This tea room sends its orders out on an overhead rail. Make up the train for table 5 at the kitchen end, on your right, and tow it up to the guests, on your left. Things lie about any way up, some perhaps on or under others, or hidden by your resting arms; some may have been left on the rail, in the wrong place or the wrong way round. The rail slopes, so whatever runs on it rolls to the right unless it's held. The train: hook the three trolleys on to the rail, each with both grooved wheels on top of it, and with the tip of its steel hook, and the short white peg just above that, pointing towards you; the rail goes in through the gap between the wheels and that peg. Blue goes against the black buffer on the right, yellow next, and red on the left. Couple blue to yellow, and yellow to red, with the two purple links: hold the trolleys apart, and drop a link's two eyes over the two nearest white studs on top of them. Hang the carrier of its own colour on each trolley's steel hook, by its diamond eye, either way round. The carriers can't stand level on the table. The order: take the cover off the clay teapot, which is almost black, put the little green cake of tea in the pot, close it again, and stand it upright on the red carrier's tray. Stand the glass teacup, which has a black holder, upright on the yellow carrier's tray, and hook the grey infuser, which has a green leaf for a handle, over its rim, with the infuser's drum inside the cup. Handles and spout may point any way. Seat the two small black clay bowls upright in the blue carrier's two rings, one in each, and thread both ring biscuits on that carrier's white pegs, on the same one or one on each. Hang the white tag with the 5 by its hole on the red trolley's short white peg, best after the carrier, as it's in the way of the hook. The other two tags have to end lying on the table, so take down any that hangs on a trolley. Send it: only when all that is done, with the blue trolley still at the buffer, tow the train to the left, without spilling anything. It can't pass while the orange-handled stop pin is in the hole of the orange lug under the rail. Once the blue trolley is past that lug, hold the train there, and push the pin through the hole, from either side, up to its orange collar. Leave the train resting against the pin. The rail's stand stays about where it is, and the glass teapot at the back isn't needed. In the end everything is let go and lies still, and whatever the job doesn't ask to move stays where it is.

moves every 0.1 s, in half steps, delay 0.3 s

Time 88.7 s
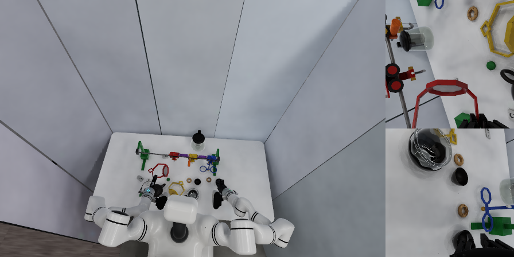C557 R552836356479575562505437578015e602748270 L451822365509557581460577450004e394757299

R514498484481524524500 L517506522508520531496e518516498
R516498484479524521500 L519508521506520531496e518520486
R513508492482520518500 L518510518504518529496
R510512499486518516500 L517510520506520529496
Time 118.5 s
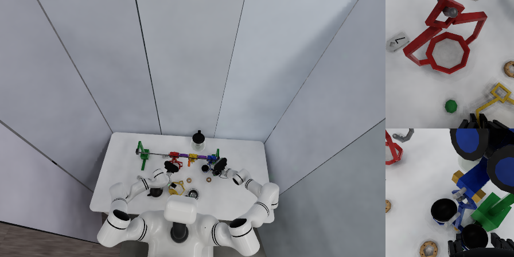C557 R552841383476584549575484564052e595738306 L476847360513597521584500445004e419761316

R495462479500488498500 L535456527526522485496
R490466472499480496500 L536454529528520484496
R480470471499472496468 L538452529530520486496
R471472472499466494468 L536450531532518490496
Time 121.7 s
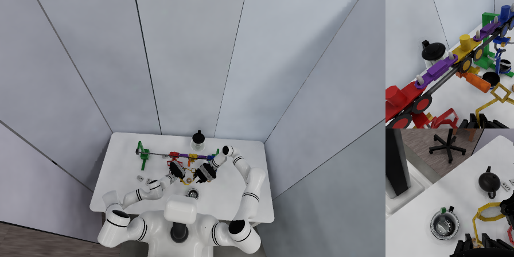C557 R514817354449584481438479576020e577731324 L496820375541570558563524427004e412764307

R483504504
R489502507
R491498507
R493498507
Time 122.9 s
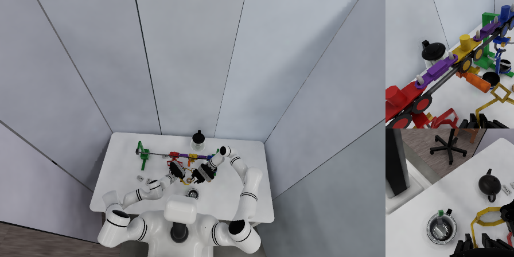C557 R511819354448584481436477574020e575732324 L496820375541570558563524427004e412764307

hold
R492512497
R487524494
R491520493
R493518493
R493520495
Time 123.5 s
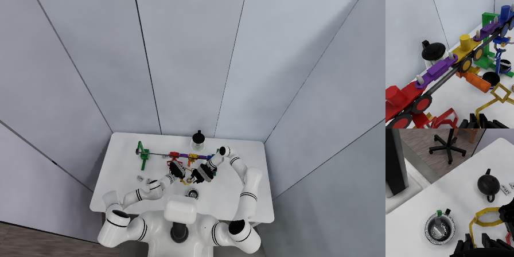C557 R510819354448583482437476574020e574733324 L496820375541570558563524427004e412764307

R493522493
R495518495
R495516495
R499510496
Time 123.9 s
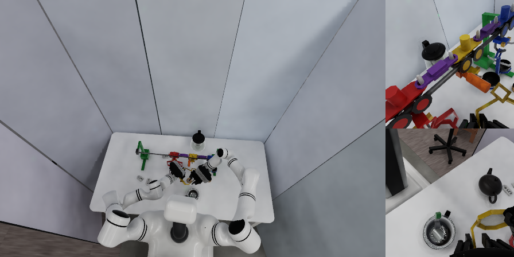C557 R507823353448583482437477574020e572735324 L496820375541570558563524427004e412764307

R499510496
R499512496
R497514496
R497512496
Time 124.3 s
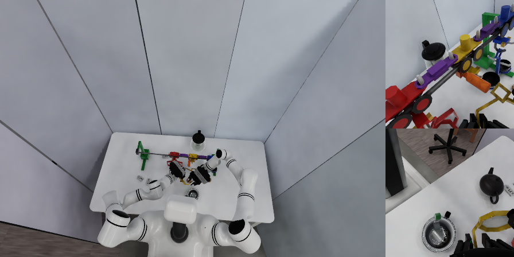C557 R506825353448583482437477574020e571736324 L496820375541570558563524427004e412764307

R499508496500500502480
R502506498500500502480
R502504498498502500491
hold
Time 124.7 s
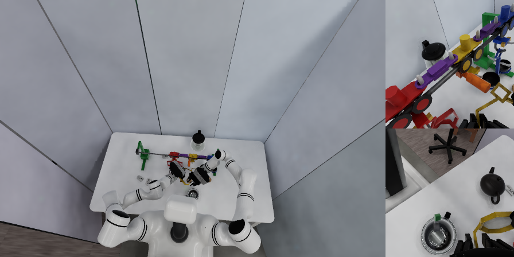C557 R505827353448583482437476574015e570737324 L496820375541570558563524427004e412764307

hold
hold
hold
hold
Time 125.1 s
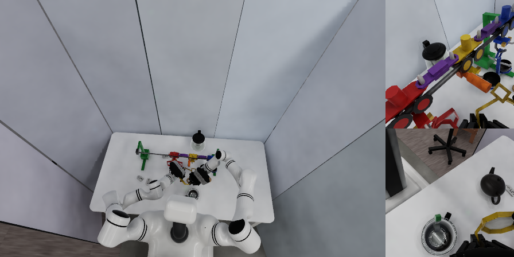C557 R505827352447583482437476574004e570737324 L495820375541570559564524427004e412764307

hold
hold
L500500500500500498514
L500500500500500498509
L500500500500500500506
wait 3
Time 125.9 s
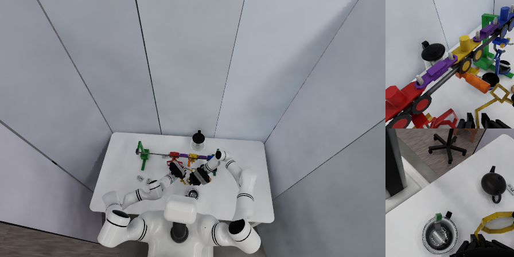C557 R506827352448583482437477574004e570738324 L496820375541570558564524427013e412764306

L495492493
L490484487
L480474481498502500500
L475468476498504502500
R503502504510496497497 L470460484497512504500
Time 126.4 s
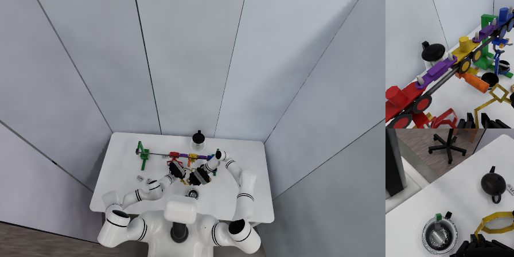C557 R506827352448583482437477574004e570738324 L495819374542570558563524426012e411764307

R509504509519494494497 L469458488496518503500e449456517
R520510515527494492497 L466454501497526504517e438430530
R526512520532494490497 L469456504496534503517
R526512520534492486497 L467462502496536503511
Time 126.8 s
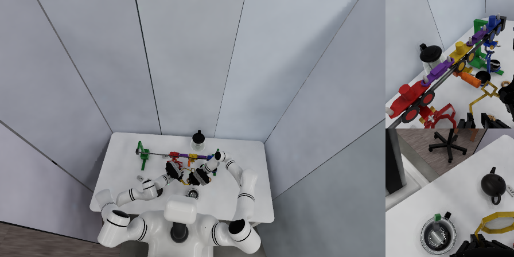C557 R505827352449584484435474572004e572737323 L491812369545571554558523422012e404758308

R527512524536490485497 L471472494496534501500
R523510523536488485497 L476492469498520484500e447466457
R525512524535490482497e517492494 L483506447499506466500e443506410
R519508521530488484497e509498495 L485532433494500467500
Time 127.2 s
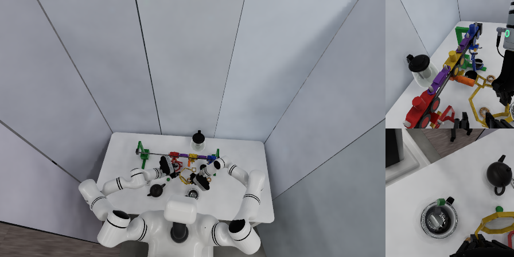C557 R508829355456590501429465561004e580734321 L486804367555574538535521409029e392742313

R516508516526490485497 L488538442494498473500
R516506514524492487497 L493534449493498477500
R512506514524490487497 L494542457481490487500e497524461
R515508512522490485497 L498552455473484494500e504520482
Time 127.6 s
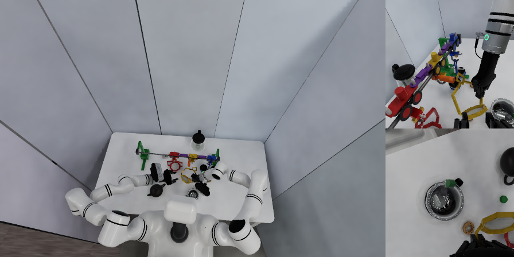C557 R513832359467592520420461546004e583732320 L485807354574560531529515405029e382740301

R511508510520490485497 L502554456478492501500
R511508510520492485497 L505556462483496506500
R513510510520492483497 L511558465489500509500
R511510508518492484497 L512552467493504509500
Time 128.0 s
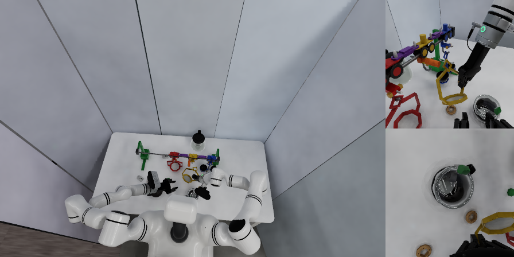C557 R516833362475591534414463535004e582735319 L484817345575561528536498407029e382743296

R509506511520492483497 L520554468498510512500
R510506513523492479497e480544485 L528558471506516515500e538556485
R503504508516494484497e484538484 L525540481505512511500e532544486
R501506508516494484497 L524534489501506506500
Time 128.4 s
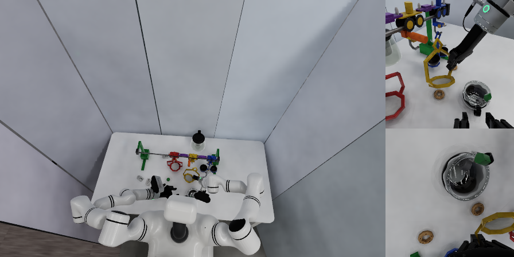C557 R518834364483588544409469526004e580739318 L486827339571566523535495407029e385748296

R503502521521492477497 L525536497503506504500
R502502512514494484497 L519524496
R496498518516494484497e474532486 L510506499
R503498525521494477497e462542481
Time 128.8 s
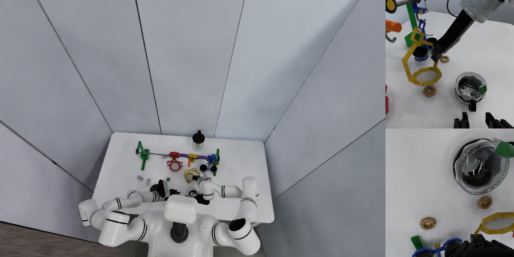C557 R520835367492583555404479517004e575746316 L490835335568571520528500404029e391755294

R499502522517496480497
R497502520510496485497
R501498522508496487497
R498498514507498493497e490518487
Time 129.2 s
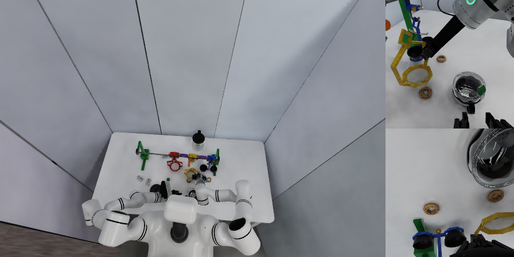C557 R521835371501576565401492511004e569752314 L492837335568571519527501404029e393757295

R498498512e496520481
R503502508500502498497
R504500513
R500500512502498498497
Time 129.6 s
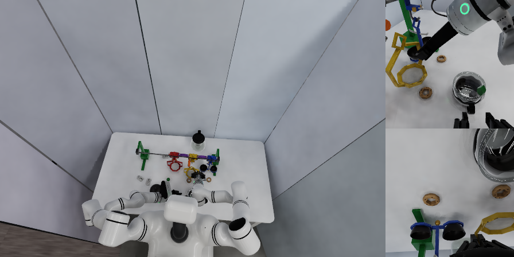C557 R520835375505572569400498509004e564754314 L492837335568571519527501404029e393758295

R500500514
R503498510
R501498506e497508492
R501498504e497510492
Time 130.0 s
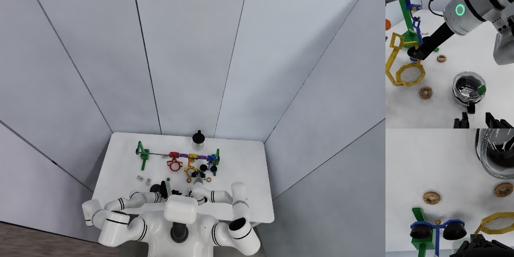C557 R521835377506572569400499509004e564755313 L492837335568571519527501404029e393758294

hold
hold
hold
hold
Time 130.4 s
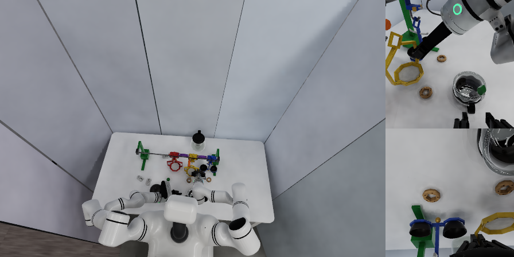C557 R521835378506571570400500509004e564756312 L492837335568571519527501404029e393758294

R500502502
R500502502
R500500512
R503500523
R503500527
R503498527
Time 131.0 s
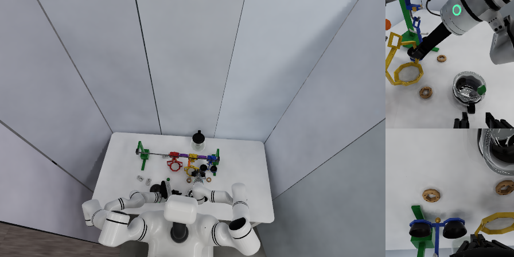C557 R521835379506571570400500509004e564756312 L492837335568571519527501404029e393758294

R503500525 L508510503
R503500523 L517522506
R502500514 L518514504
R499502508 L518508502e517514496
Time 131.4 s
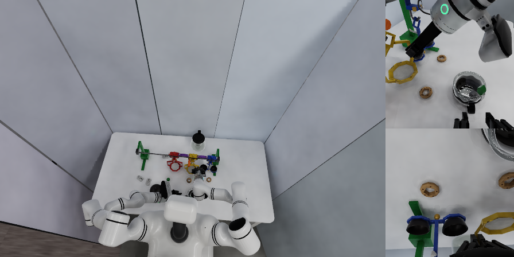C557 R521835383506571570400499509004e564755313 L492838335568571519527500404029e394758295

R499506506 L516512504500498500500e517516496
R499506506 L516514500
R497504506 L514510502
R497502504 L514506504
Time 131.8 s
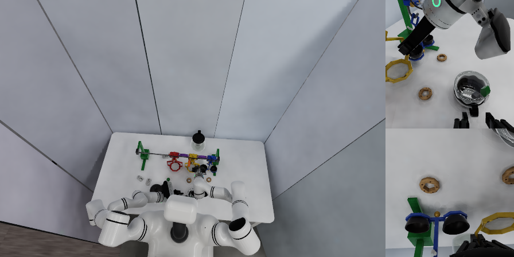C557 R522836385506571570400500509004e563754314 L495841336567571520527501404029e397760295

L508504501
R498502502 L508504501
R500506502 L508504503
R500508502 L512506502
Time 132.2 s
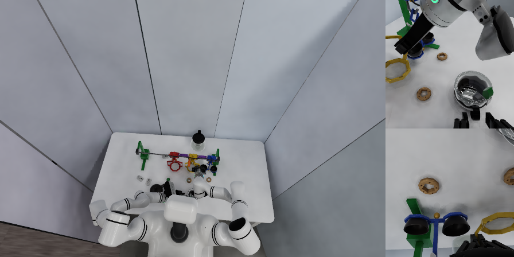C557 R522837386506571570400500509004e562754314 L497843337567571520528500404029e400762295

R500508500 L510506501
R500506498 L506502501502502500471
L504498501502502500471
L502498500500500498482
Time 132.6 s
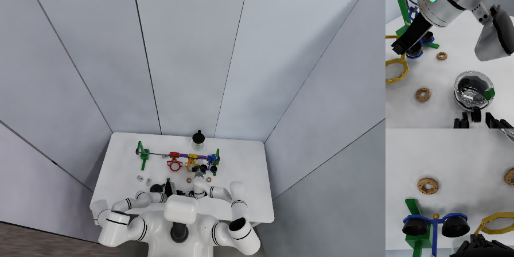C557 R522838386506571570400500509004e562755314 L498845337567572520528500404029e401763296

L502498500500500498488
L502498502500500500488
L502498502502500500488
hold
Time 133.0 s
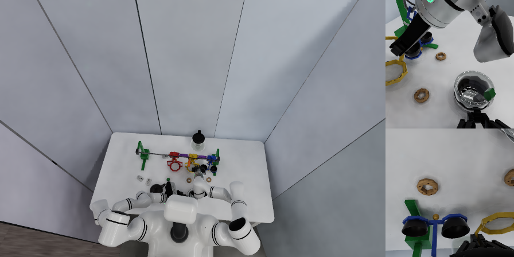C557 R522838386506571570400500509004e562755314 L499845337567571520528500404012e401763296

hold
hold
hold
hold
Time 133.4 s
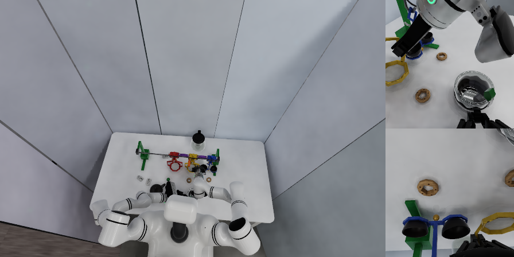C557 R522838386506571570400500509004e562755314 L499845337567571520528501404012e401763296

R500500500500500500514
R500500500500500500509
R500500500500500500506
hold
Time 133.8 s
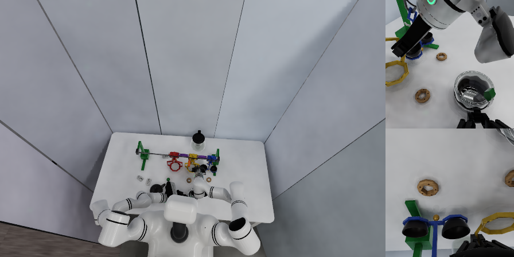C557 R522838386506571570400500509005e562755314 L499845337567571520528501404012e401763296

hold
hold
R499494494
R498486488
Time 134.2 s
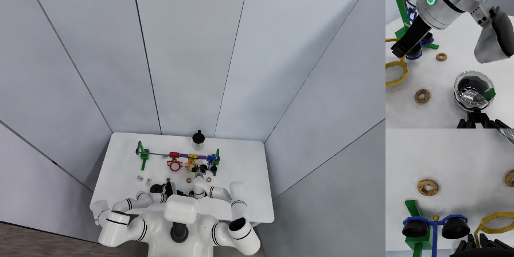C557 R522838386506571570400500509013e562755314 L499845337567571520528501404012e401763296

R499480478498500500500
R502478470496500499500
R509482461488498498500
R516486456484498500500
